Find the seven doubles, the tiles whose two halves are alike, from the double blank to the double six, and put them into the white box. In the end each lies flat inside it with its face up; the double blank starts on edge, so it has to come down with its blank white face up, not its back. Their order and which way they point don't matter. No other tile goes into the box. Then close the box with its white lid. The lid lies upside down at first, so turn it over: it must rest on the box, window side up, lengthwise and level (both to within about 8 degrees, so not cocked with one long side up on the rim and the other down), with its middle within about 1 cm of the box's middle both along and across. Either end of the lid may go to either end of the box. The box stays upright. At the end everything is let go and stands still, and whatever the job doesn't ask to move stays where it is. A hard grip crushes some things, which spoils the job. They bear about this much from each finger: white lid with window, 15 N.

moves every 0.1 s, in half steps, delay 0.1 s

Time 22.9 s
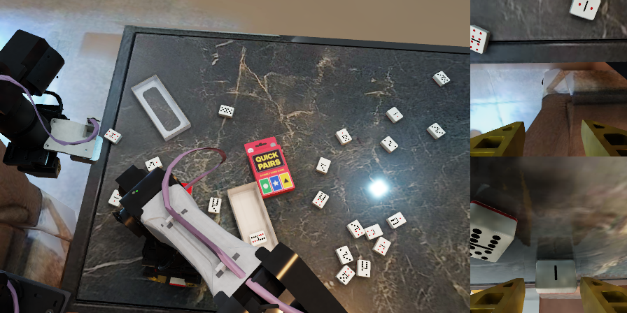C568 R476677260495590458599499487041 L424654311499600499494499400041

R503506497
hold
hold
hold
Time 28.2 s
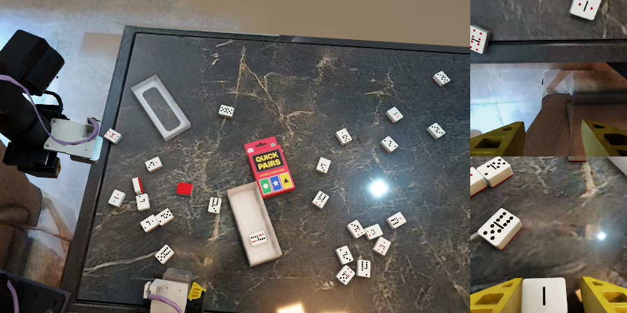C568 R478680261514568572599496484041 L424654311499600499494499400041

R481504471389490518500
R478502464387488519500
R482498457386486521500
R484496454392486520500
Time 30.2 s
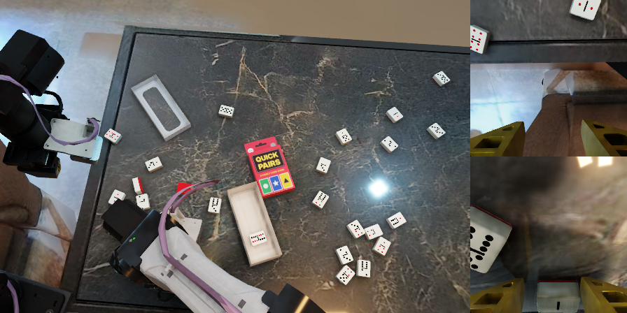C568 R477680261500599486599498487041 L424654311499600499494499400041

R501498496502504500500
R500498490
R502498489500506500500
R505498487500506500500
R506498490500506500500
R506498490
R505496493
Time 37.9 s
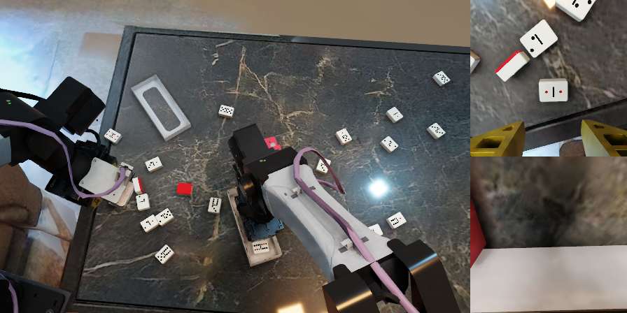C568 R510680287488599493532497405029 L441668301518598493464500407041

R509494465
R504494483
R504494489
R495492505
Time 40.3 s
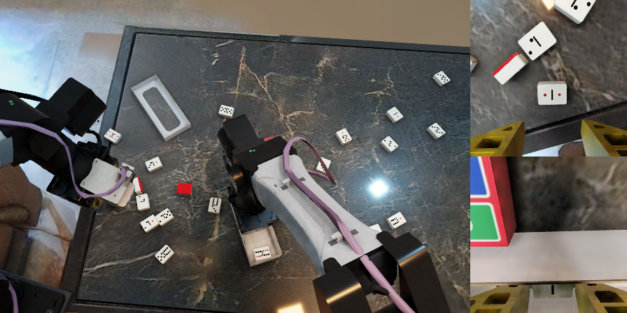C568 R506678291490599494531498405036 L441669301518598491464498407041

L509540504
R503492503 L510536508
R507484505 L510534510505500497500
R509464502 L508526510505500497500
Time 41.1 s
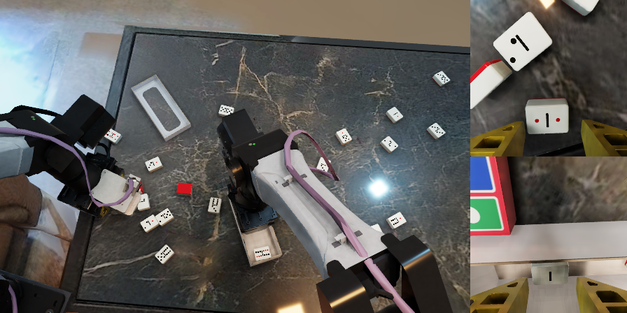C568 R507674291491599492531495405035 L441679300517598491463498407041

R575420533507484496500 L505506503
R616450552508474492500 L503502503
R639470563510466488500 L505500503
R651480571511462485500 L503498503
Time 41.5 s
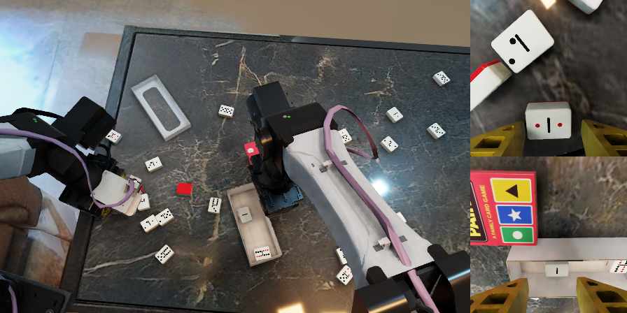C568 R519664298492600495534498406035 L441680300518598491463498407041

R651494571509460484500
R651502569504460483500
R649502569502460483500
R649502571505460485500
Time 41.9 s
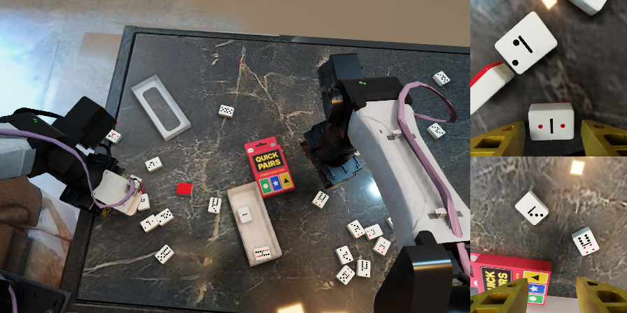C568 R543663310498600499545500411035 L442680300518598492463499407041

R649506569503462485500
R637516562501468487500
R624526559502474489500
R593530543501480494500
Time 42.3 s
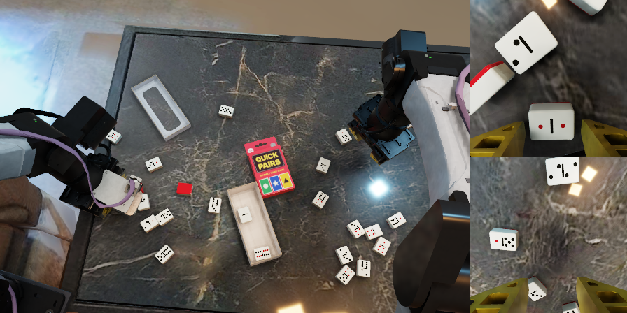C568 R567665322504600502555500417035 L442680300518598492463499407041

R571528533499486496500
R544518523500492498500
R531510518
R516502509
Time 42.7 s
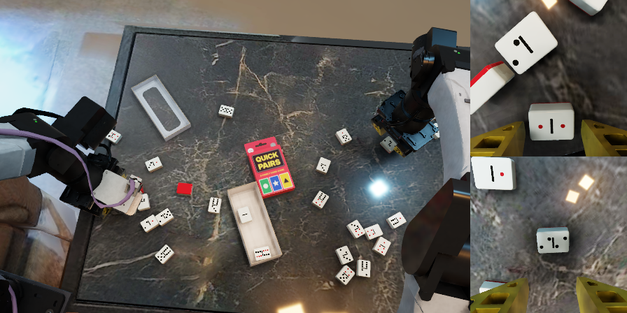C568 R578670327505600502558498419035 L442680300518598492463499407041

R510498506
R505498505
R505498505
R506498507
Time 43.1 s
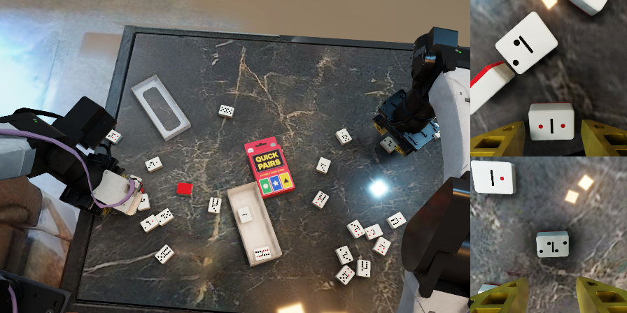C568 R579670327505600502559498419035 L442680300518598492463499407041

R506498507
R505500505
R503500503
hold
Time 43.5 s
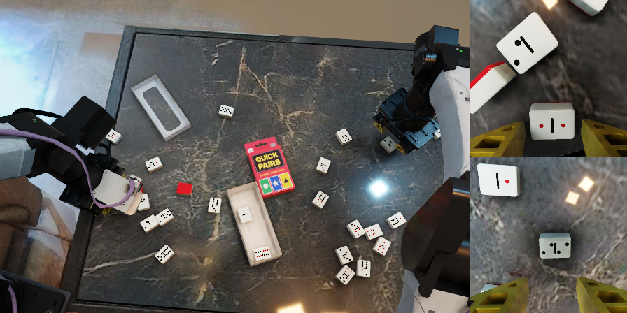C568 R579670328506600502560499420035 L442680300518598492463499407041

hold
hold
hold
hold
R500500500502500500507 L500500500498500500484
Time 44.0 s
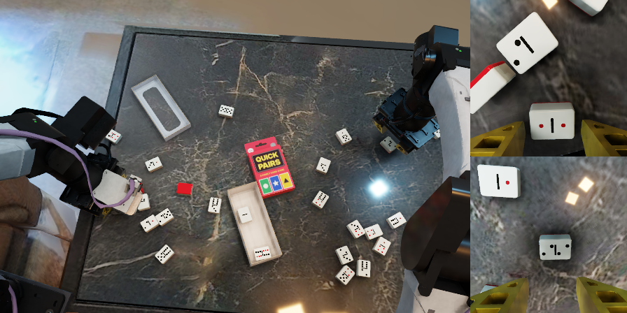C568 R579670328506600502560498420035 L442680300518598492463499407041

R500500500502500500507 L500500500498500500484
L500500500498500500491
L502500502
L500490500
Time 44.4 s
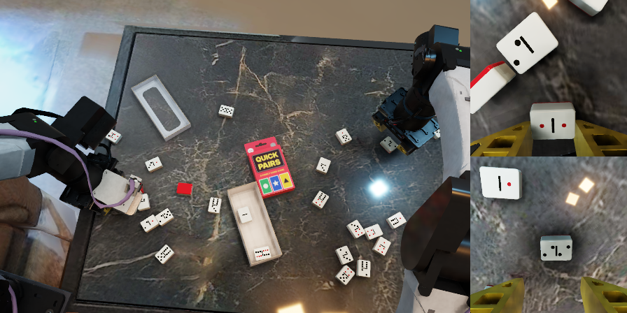C568 R579670328506600503560499420042 L442680300518598492463499407029

L500480500
R500496498 L499452494497502503507
R500492500 L498426490497504503500
R500490502 L527414494498488502500
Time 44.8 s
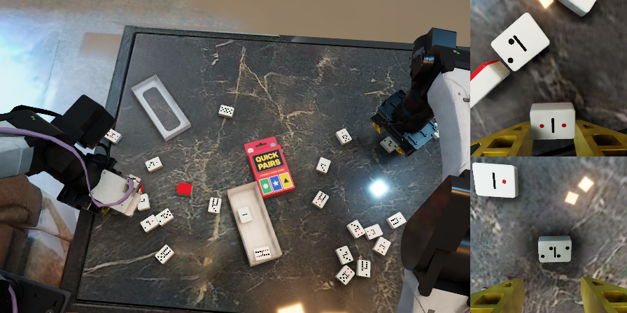C568 R579671328506600502560498420042 L441677299517598490463497407028

R500488502 L552418493498472502500
R500488502 L600440490499446504500
R500488502 L632456493499426504500
R500488502 L653468495499416504500
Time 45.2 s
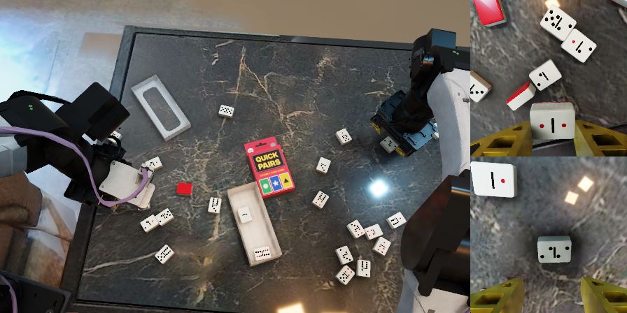C568 R579671327506600502560498420042 L453664298519598493472499404028

R500490502 L657476498499410504500
R500492502 L656480500500410502500
R500496502 L656480500502412502500
R500498500 L648496500502428502500
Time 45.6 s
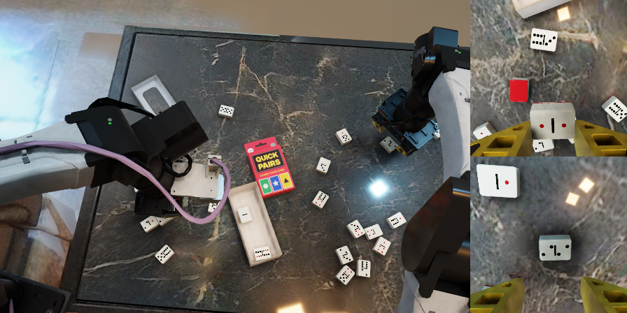C568 R579670328506600503560499420042 L479660294519598499506498400028

L639510500502442502500
L607524503502462502500
L583530504504476501500
L549524508504488501500
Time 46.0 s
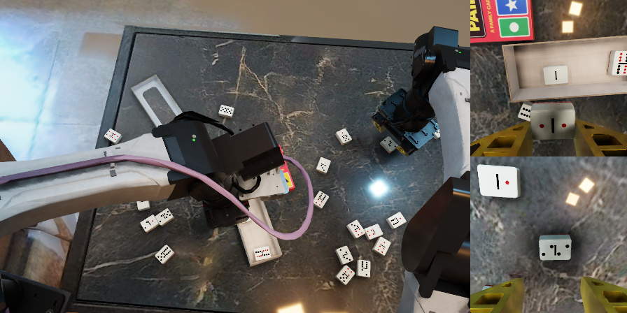C568 R579670328506600503560499420042 L502661291519598502528497404028

L535516511506494501500
L521508514506496499500
L516506515506496499500
L513506512
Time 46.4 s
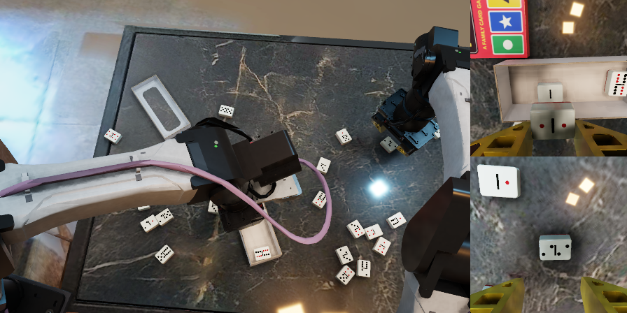C568 R579670328506600503560499420042 L506663291518598503531497405028

L513506512
L513506512
L513506512
L510506510
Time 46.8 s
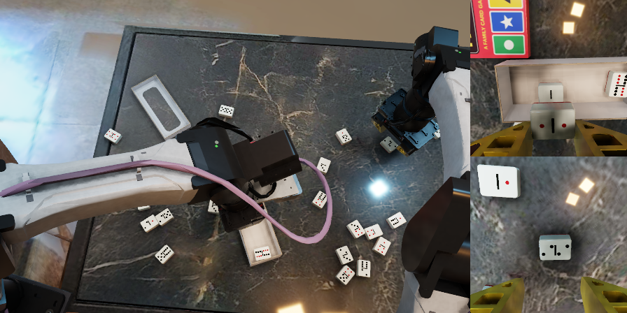C568 R579670328506600503560499420042 L506663292518598503532498405028

L508504508
L507500505
L507498503
L505498503
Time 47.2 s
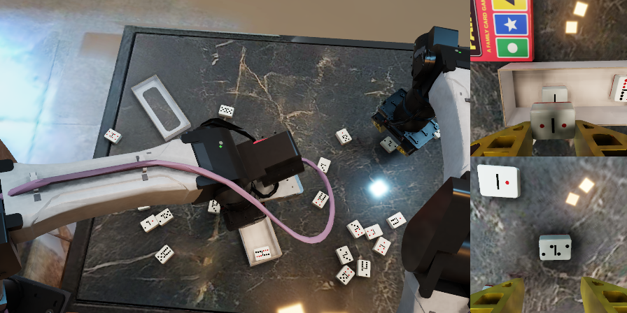C568 R579670328506600503560499420042 L506664293517598505532499405028

hold
hold
hold
hold
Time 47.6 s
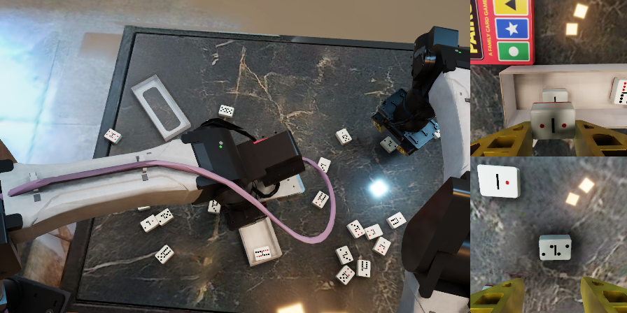C568 R579670328506600503560499420042 L507664293518598505532499405028

hold
R505514503 L506508501503502495500
R509528504502500500500 L515518501504504489500
R509540504 L508530498504504491500
R509552502 L497538495502504498500
R506550501 L497532495
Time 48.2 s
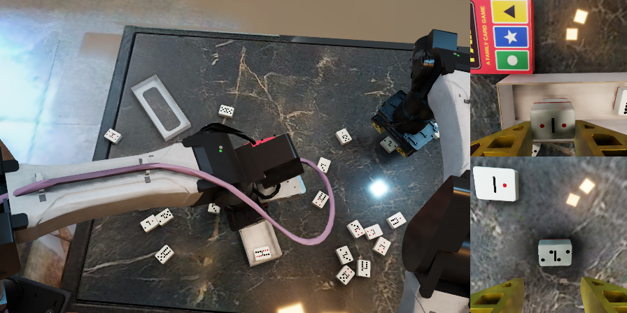C568 R580673328506600503561499420042 L508667293521598506532500405028

R505546503 L499528496
R503540503 L499534496
R503536503 L497540497
R502528502498500500500 L499538496
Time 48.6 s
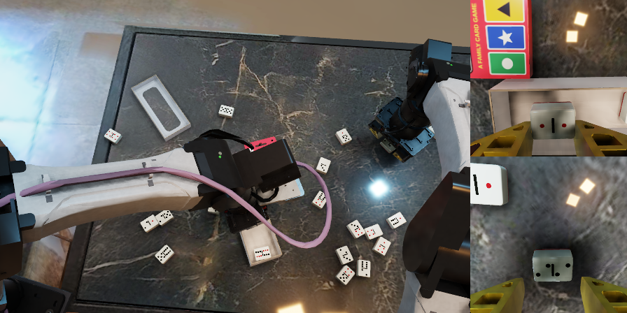C568 R580677328506600504561499420042 L509670293522597507532500405028

R502526498 L499534496499504504500
R501524496 L502526498499504506500
R501524496 L503522497499502504500
R501524496 L506514499
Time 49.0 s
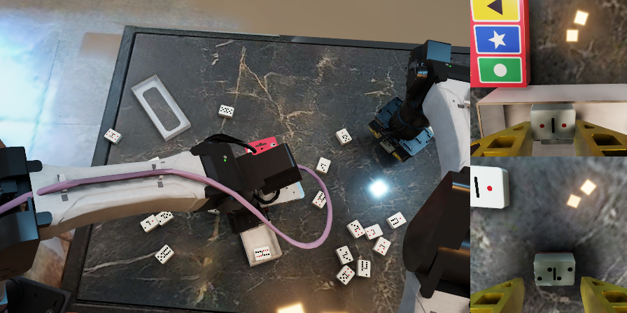C568 R580677328506600504561500420042 L510675293521597507532500405028

R501524496 L504508499
R501522496 L504504499
R501522496 L504506499
R501522496 L502510500
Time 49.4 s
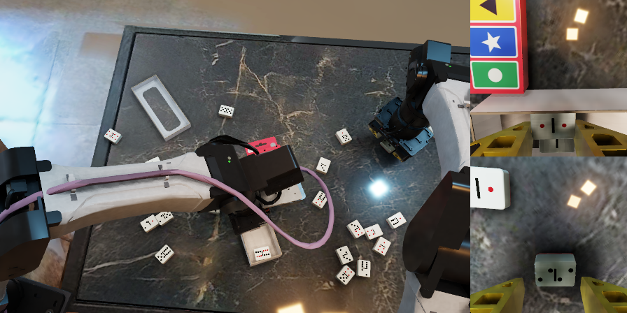C568 R580678328507600505561500421042 L510676294521598506532500405028

R501520496 L502510500
R501520494 L499510496
R499518494 L495508495
R499512496 L493508495
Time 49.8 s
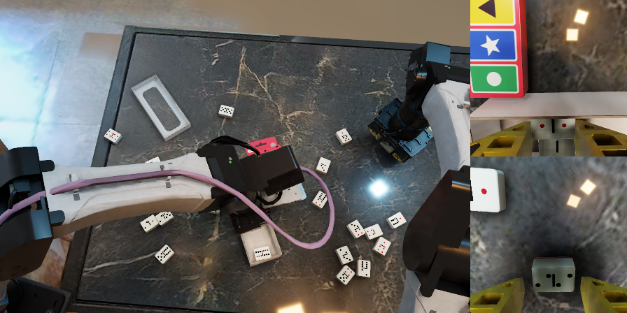C568 R580679328506600504561499420042 L511677294521598507532500405028

L491510496
L490510494
R498496502 L490510494
L490508494
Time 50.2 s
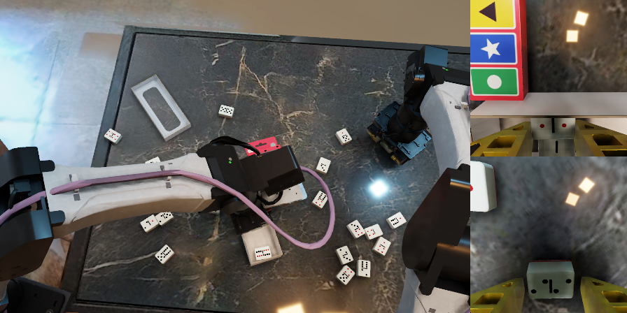C568 R580681327506600503561498420042 L511677294522597507532500405028

L489508494
L491508496
L493502497
hold
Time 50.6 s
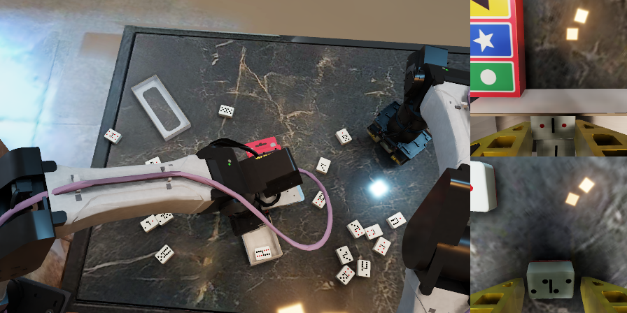C568 R580681327506600503561498420042 L510678293521598506532500405029

hold
hold
hold
hold
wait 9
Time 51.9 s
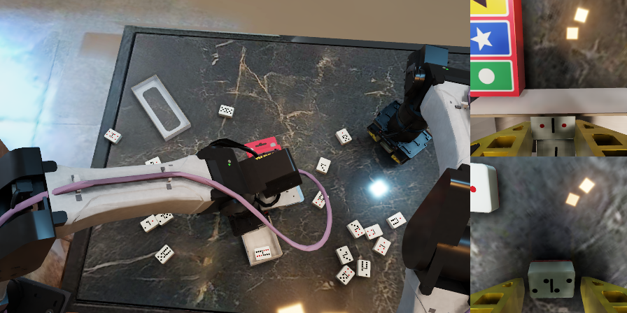C568 R580680327506600503561499420042 L510678293520598506531500405029

R500500500500502500484 L500498500500500500514
R502500500500502500484 L500498500500500500506
R500500502500500500491
L502496500
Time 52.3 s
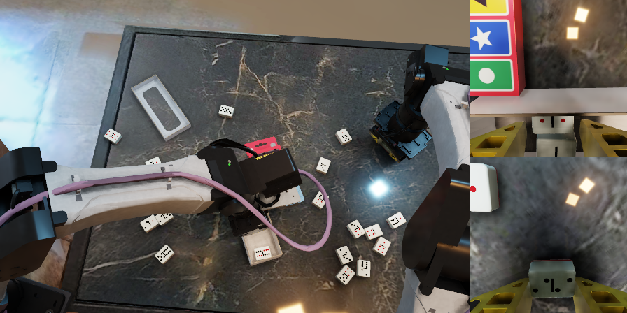C568 R580680327506600503561499420029 L510678293520598506531500405037

R500488500 L504490501
R502480498 L504482501
R493450489496500501507 L502460500500500500500
R488424482492500502500 L502440500
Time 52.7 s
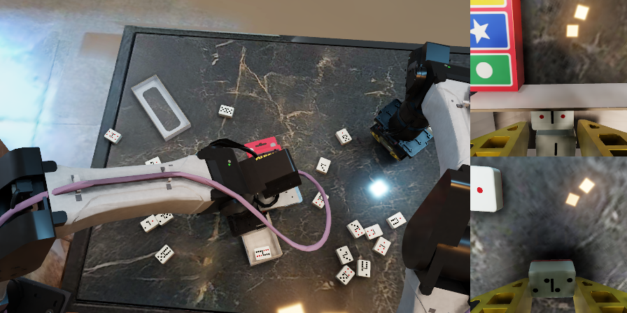C568 R580678328506600503561498420029 L508678293518598506531500405035

R470418476494468501500 L493416506500498500500
R458424468494438501500 L480406513498494500500
R433446456494400499500 L452424531498482500500
R415454451496376501500 L427450549500472498500
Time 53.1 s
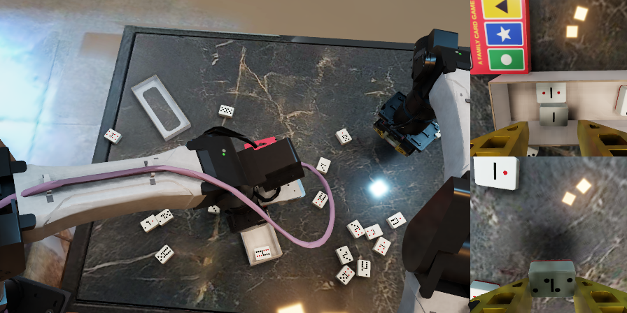C568 R578670325506600501571496430029 L508667293520598506531500405035

R406464447497364503500 L390480569498458500500
R409468451501360506500 L368502580497450503500
R410472452502360508500 L361510584497446503500
R409474451502362510500 L366508587500446500500
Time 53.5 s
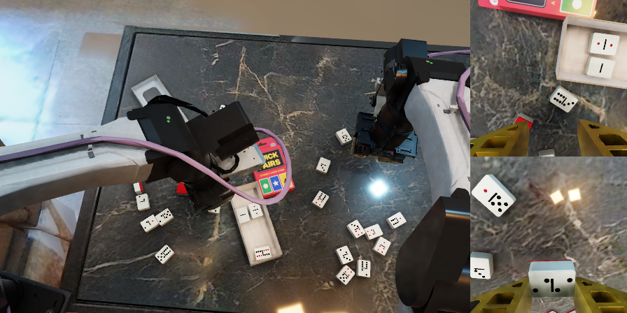C568 R565667316505600497599494485029 L489662302516598508549499413035

R408472453505362511500 L368506587502446498500
R407474449505362513500 L369504584502446498500
R406476447505360513500 L369508584503450497500
R406476445505360515500 L369514584503454497500
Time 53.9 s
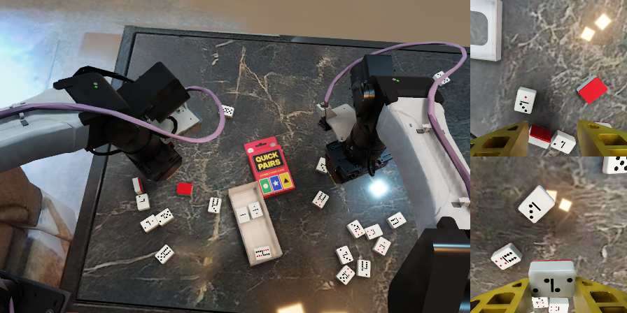C568 R552665307503600497587498548029 L465662315512599512571500430035

R404478446503362516500 L380526580503466497500
R403480442504362518500 L394534575505478497500
R400484438504362520500 L421536560505490495500
R398486430504360520500 L443534547503498495500
